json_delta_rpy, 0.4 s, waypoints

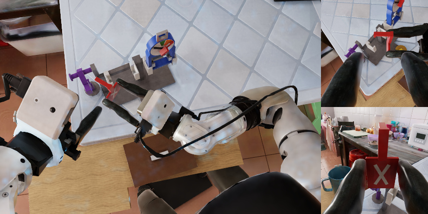R 302 38 240, 89 45 6, 45 -89 6, 33. L 290 89 314, 41 -65 -64, -88 -46 -10, 42. Camera 141 43 680, 21 -13 -97, -54 -84 0

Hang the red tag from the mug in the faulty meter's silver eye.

{"right": {"position": {"x": -8.6, "y": -64.0, "z": -9.7}, "rotation": {"roll": 15.8, "pitch": -6.3, "yaw": -14.6}, "grip": 0.00}, "left": {"position": {"x": -0.4, "y": -0.8, "z": -0.1}, "rotation": {"roll": -0.4, "pitch": 0.3, "yaw": -0.4}, "grip": 0.53}}
